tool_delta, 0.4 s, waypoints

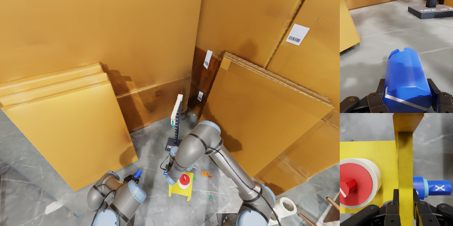R 48 1241 489, -3 99 -14, -98 0 21, 18. L -321 1551 579, 45 35 82, 87 0 -48, 55. Camera 1576, 1 72 70, 100 -2 0

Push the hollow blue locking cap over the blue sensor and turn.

R500500500500500500483 L521501492499500500460
